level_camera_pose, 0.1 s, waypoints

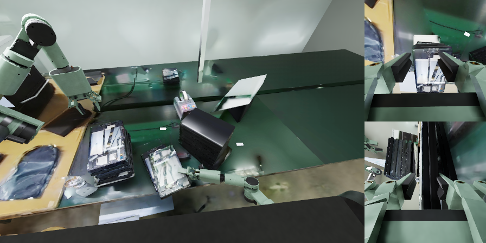R -6 739 310, -95 20 23, 23 97 9, 35. L -417 460 483, 0 100 0, 94 0 34, 51. Base. Head -6 48. Camera 810, 0 75 67, 100 0 0
R499685327405520523523597509035 L396615371500600500594500534051 B500500500 E500500

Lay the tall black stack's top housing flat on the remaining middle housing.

R498684327406524524527596511041 L396615371500600500594500535051 E500499
